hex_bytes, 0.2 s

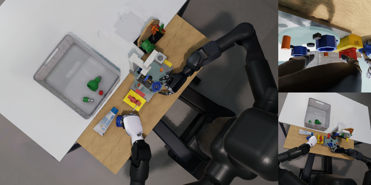R 106 1267 169, -76 65 4, -8 -3 -100, 55, tips -31 88 162, -35 159 176, -32 94 110, -52 98 108, -68 101 103. L -47 1304 -9, -38 92 1, 1 -1 100, 49, tips -7 104 161, -6 175 166, 9 105 109, 27 109 111, 48 115 108. Camera 1351, 0 99 10, 100 0 0

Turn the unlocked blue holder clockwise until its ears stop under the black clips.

8177F780C6B27FD6C90198008008008008008008008008008008008008008008008008008008008008003DC800800800800800800800800800800800800800800800
